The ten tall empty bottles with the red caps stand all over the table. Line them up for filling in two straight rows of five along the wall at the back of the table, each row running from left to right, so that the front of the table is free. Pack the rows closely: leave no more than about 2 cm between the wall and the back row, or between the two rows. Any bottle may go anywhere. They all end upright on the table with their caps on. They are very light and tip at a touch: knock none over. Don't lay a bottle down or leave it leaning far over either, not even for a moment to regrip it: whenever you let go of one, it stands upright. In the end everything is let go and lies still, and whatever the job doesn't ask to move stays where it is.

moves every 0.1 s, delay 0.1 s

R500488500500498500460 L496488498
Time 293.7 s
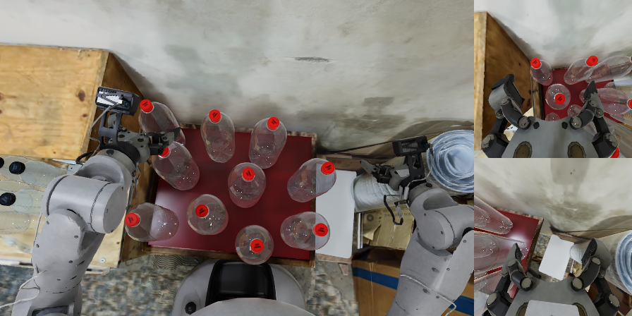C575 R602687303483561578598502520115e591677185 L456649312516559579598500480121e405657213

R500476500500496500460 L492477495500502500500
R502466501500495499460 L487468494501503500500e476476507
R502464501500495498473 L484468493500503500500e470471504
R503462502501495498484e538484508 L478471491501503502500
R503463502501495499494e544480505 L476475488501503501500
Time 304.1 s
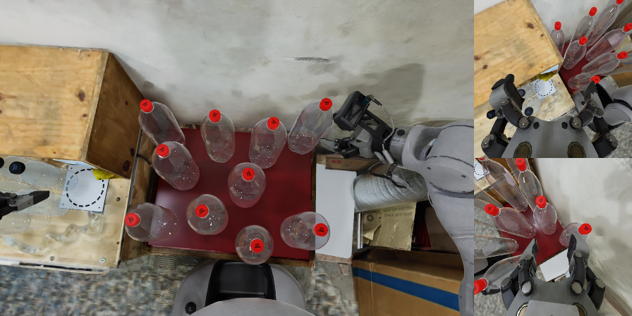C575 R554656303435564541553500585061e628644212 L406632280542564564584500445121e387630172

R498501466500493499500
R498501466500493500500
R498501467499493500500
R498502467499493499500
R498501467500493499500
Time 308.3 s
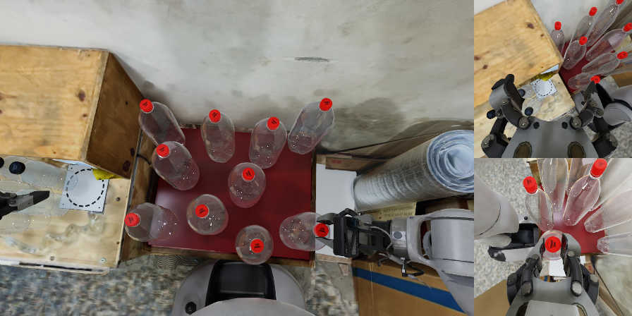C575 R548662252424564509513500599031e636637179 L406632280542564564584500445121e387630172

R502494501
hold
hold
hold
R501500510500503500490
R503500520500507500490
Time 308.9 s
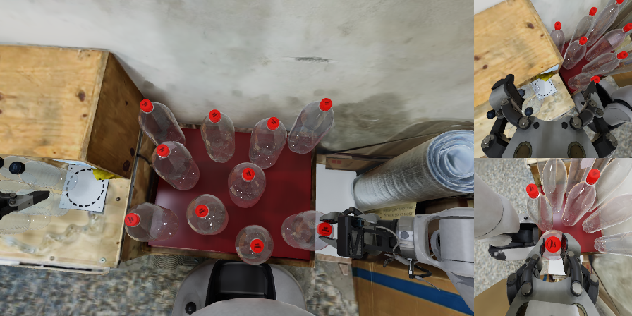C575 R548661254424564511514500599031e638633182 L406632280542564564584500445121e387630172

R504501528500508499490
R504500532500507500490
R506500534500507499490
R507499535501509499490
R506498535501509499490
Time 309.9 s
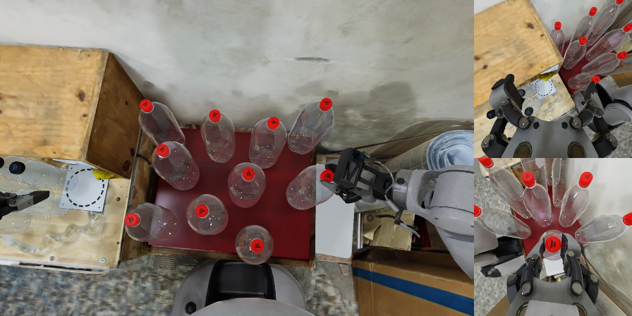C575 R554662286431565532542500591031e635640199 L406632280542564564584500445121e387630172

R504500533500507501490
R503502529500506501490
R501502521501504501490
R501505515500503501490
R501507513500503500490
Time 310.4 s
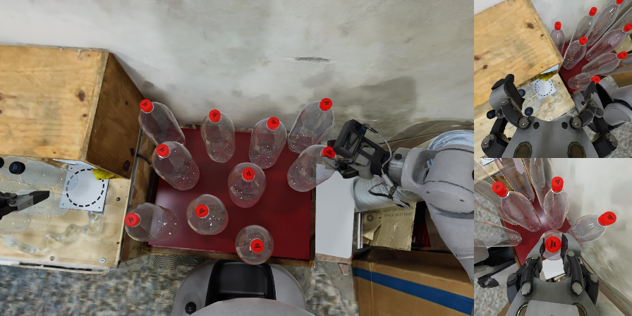C575 R556663298434565539551500586031e630646206 L406632280542564564584500445121e387630172

R501507512
R500505509500502501490
R500504508
R500503505
R499504503
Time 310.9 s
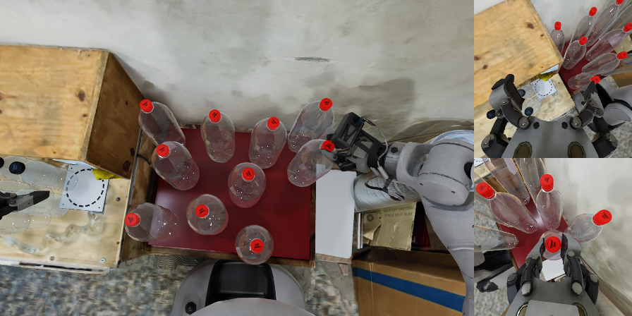C575 R556666303435565541553500585031e628648208 L406632280542564564584500445121e387630172

R500505503501501500490
R500507503
R499506503
R499503502
R499501501
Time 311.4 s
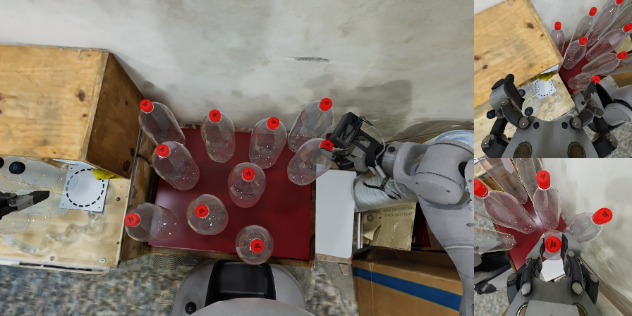C575 R557668304436565541554500584031e628648208 L406632280542564564584500445121e387630172

hold
hold
R499500501500500500532
R499500500500500500532
R500500500500500500523
R500501500500500500506
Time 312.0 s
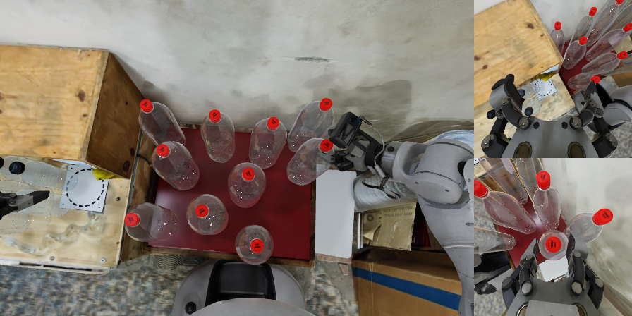C575 R556668304436564541554500584060e627648208 L406632280542564564584500445121e387630172

hold
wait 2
R499489500
R498478501
R491472505
R485473509
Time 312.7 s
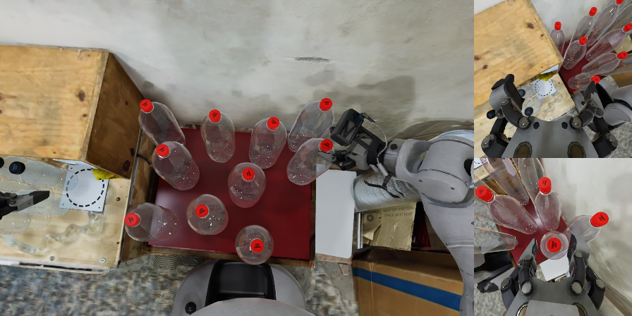C575 R556662305436565542555500584061e626648212 L406632280542564564584500445121e387630172

R476479510500501500500
R473485512
R470492513501501501500
R470496514501502501500e487500521
R469498512500502500500e487498521
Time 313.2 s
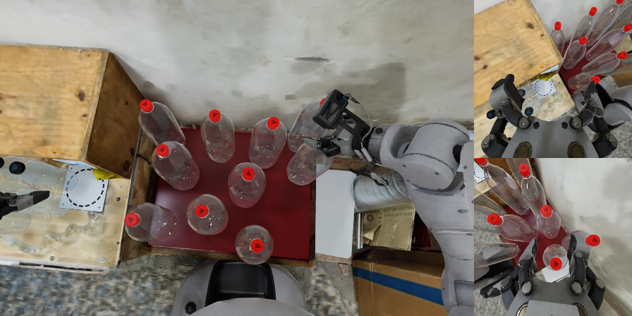C575 R543657311437564544557500582061e620649222 L406632280542564564584500445121e387630172

R471498513500503499500
R481498507
R483499505500501501500
R484501508
R481501507500501500500e492497512
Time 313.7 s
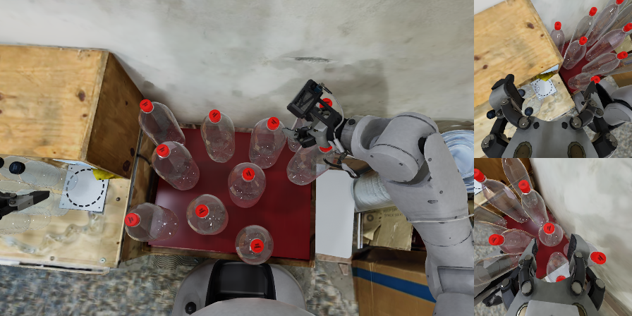C575 R532657316439565546561500579061e614649229 L406632280542564564584500445121e387630172

R488500505e497495508
R492501504500501500500
R493502505
R491503504
R492502503500501500500
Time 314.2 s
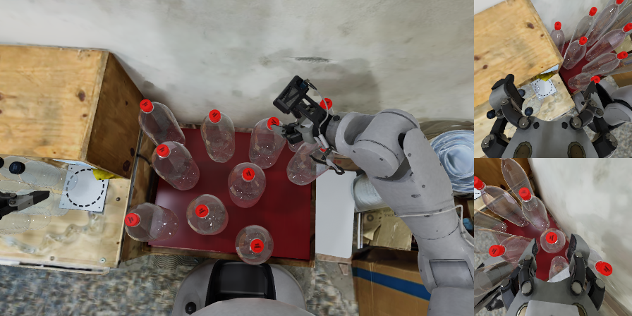C575 R528657318440564547562500579061e611649232 L406632280542564564584500445121e387630172

R493502503
R493502503
R494502503500501500500
R495501502e501496503
R497500501e502495502
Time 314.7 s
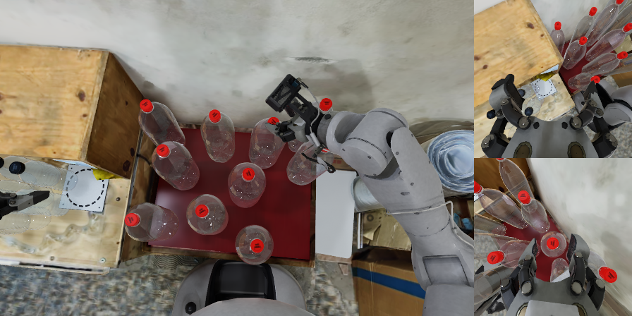C575 R524659319440564548563500578061e609649234 L406632280542564564584500445121e387630172

hold
hold
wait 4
R500509500
R500518500
R501526499
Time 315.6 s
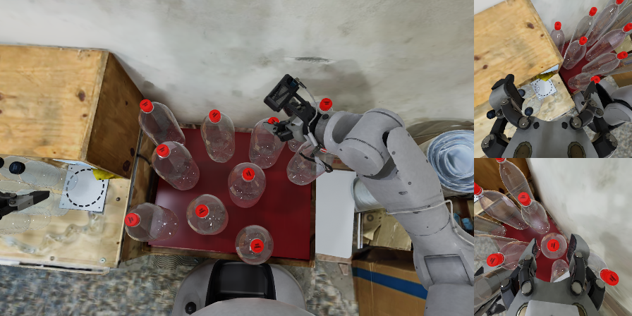C575 R524661319440564549563500578061e610649233 L406632280542564564584500445121e387630172

R501525499
R501519499
R501510499500500499460
R501503499500500499460
R500501499500500500468
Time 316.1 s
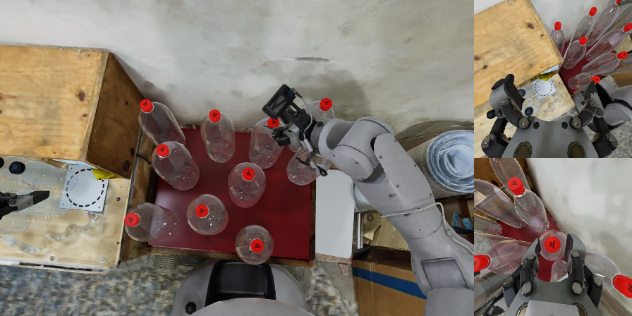C575 R525668319441565548563500577031e610651231 L406632280542564564584500445121e387630172

R500501499500500500487
R500501499500500500487
R500500500500500500487
R500486500
R500473500
R499476501
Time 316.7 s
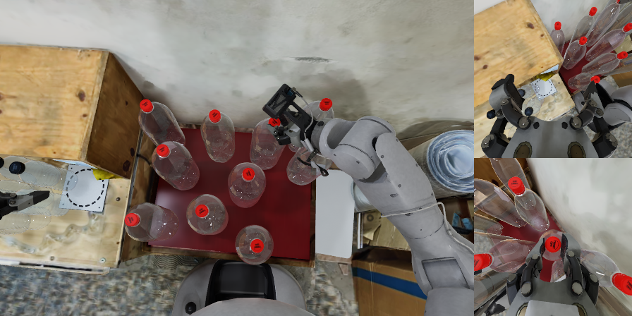C575 R525664319441565548564501577031e610651232 L406632280542564564584500445121e387630172

R498489501
R498498499
R498498499
R499499499
R499498499
R499498499
R499499500
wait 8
R502499509500504500490
R504499519500507500490
R506502525500508500490
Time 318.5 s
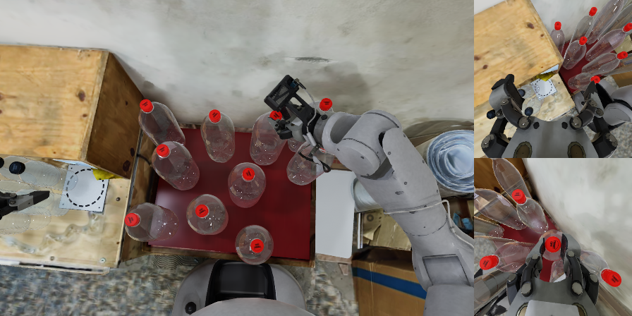C575 R526661324444565552568500573031e609649234 L406632280542564564584500445121e387630172

R507505524500508500490
R505504517500506500490
R505506512500505500490
R505508511500504500490
R505509509500503500490
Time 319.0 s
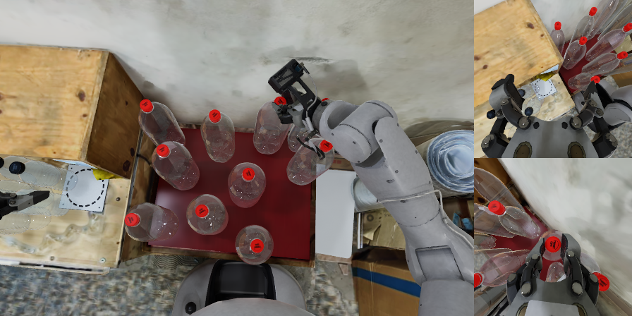C575 R529664332450565557575500566031e606649236 L406632280542564564584500445121e387630172

R503508507500503500490
R503506505
R501504502
R501505502
R501507502500501500490
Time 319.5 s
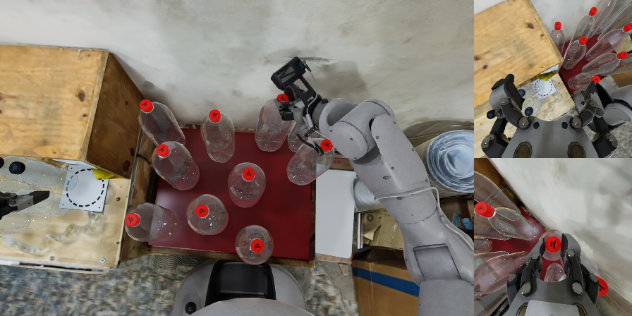C575 R531666335451564559577500564031e606650236 L406632280542564564584500445121e387630172

R501509502
R500508501
R500505500
R500503500
hold
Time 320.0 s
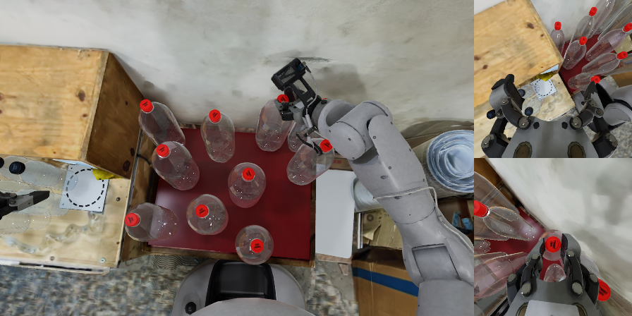C575 R531668335452564559577500563031e605650236 L406632280542564564584500445121e387630172

hold
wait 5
R500500500500501500532
R500500500500501500532
R499500499500500500524
R499500499500500500506
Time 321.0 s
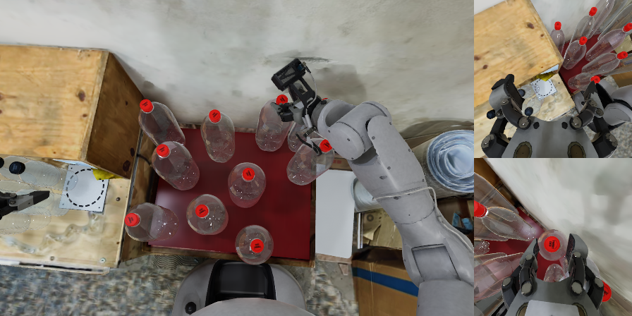C575 R531668335452564560578500563061e605650236 L406632280542564564584500445121e387630172

hold
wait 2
R499487498
R498475497500499500500
R494468490501495501500
R491470483501492501500
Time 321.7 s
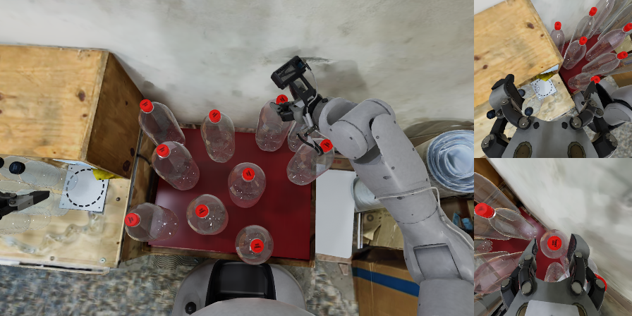C575 R529660332449565557575500567061e606649237 L406632280542564564584500445121e387630172

R490480476500491500500
R489487473500490500500
R487494470501489500500
R487498469500489500500
R487500468500490500500
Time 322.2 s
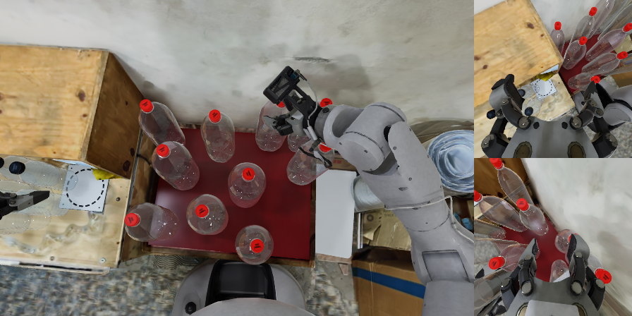C575 R523656318440564547562500579061e609648235 L406632280542564564584500445121e387630172

R488500470500490500500
R487500469500490500500
R487500469500491499500
R486500468500491499500
R486501468500490500500
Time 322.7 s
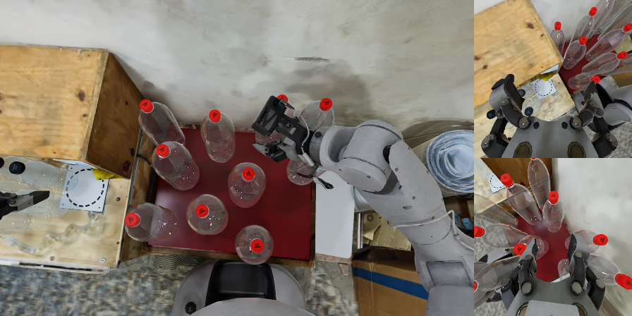C575 R514655301432564536546499589061e611649232 L406632280542564564584500445121e387630172

R493501480499494500500
R494502483499496500500
R493502482500495500500e507495499
R492502480500494500500e507494499
R497501489500496499500
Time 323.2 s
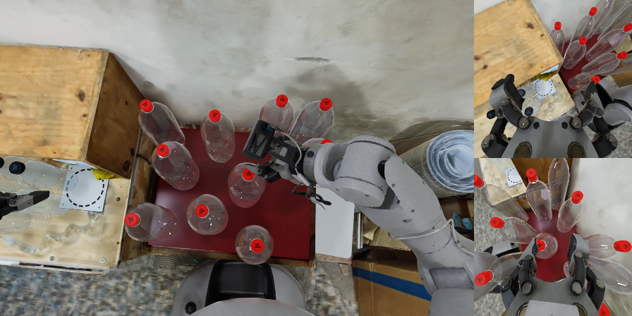C575 R511656292429564529537500593061e612649231 L406632280542564564584500445121e387630172

R497501491500497499500
R496502491500497500500
R496503491
R497504492500498500500
R498503493500498500500e504496500
